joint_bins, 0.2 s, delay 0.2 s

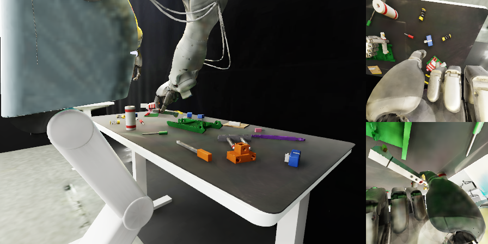R joints 98 -13 -43 83 -102 -20 16, 363 85 74, -12 23 -97, -30 -94 -18, 15, tips -34 -84 198, -30 -103 198, -18 -75 101, 2 -78 93, 20 -85 82. L joints 157 -3 -109 113 -2 11 -12, 363 365 246, -40 -4 -92, 57 78 -28, 44, tips -50 75 198, -50 129 199, -21 77 100, 0 79 94, 18 86 83. Camera -139 -683 200, 63 75 -19, 77 -64 0

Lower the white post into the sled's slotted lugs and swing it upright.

126 123 133 131 142 134 114 0 128 128 128 128 128 128 128 128 128 128 128 128 128 128 128 128 128 128 128 128 128 128 116 128 128 128 128 128 128 128 128 128 128 128 128 128 128 128
